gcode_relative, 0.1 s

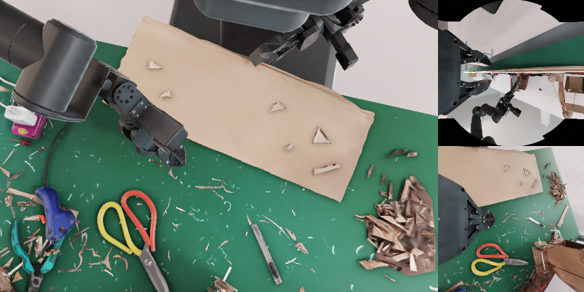R 223 -82 67, 24 44 -86, 89 -46 1, 0. L -34 23 7, 74 -67 0, 0 0 100, 43. Camera 349 33 983, -19 -4 -98, -23 97 0

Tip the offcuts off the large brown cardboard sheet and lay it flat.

T1 G91 G1 X0.2 Y-0.3 Z0.1
T2 G91 G1 X1.5 Y-1.2 Z0.0 A0.1 B-0.2 C-1.8 S19.6
